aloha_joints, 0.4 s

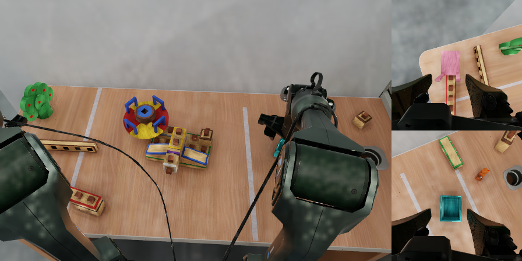R joints -13 95 -57 -7 43 16, 329 -239 67, 24 -11 -96, -41 -91 0, 74. L joints 44 92 -63 11 53 -35, 207 414 107, 4 27 -96, 97 -26 -3, 72. Camera -112 -31 712, 58 3 -81, 6 -100 0
[0.771, 1.610, -1.091, 0.187, 0.933, -0.614, 0.73, -0.229, 1.657, -0.991, -0.118, 0.753, 0.286, 0.74]

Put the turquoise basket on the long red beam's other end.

[0.771, 1.610, -1.091, 0.187, 0.933, -0.614, 0.73, -0.236, 1.714, -0.958, -0.128, 0.674, 0.294, 0.74]
